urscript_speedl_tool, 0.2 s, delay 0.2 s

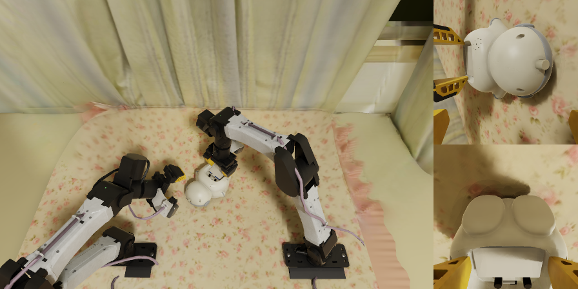R 0 792 448, -9 99 -11, 74 -1 -68, 59. L -143 757 351, 69 66 31, -48 73 -48, 94. Camera 877, -1 82 57, 100 1 0

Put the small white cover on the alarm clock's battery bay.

speedl(in_tool([-0.015, -0.001, -0.092, 0.24, 0.02, -0.07]), a=5) # right
rq_move(66) # right
speedl(in_tool([-0.004, -0.001, 0.000, 0.00, 0.00, 0.00]), a=5) # left
rq_move(0) # left
